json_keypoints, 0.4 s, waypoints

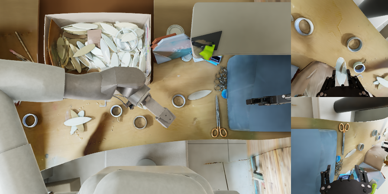R 285 -387 126, 1 58 -81, -4 81 58, 68. L 299 32 92, 0 0 -100, -78 63 0, 29. Camera 152 1 988, 17 0 -98, 0 -100 0
{"right": {"points": [283.2, -456.5, 223.2, 286.4, -422.4, 100.1, 282.8, -350.9, 151.2]}, "left": {"points": [298.6, 31.6, 211.8, 279.9, 47.1, 91.8, 317.8, 16.3, 91.9]}}

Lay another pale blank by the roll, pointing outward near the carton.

{"right": {"points": [283.2, -456.6, 223.2, 286.4, -423.3, 99.5, 282.7, -350.1, 151.8]}, "left": {"points": [321.1, -22.1, 179.0, 304.9, -14.8, 59.0, 337.7, -30.5, 59.1]}}
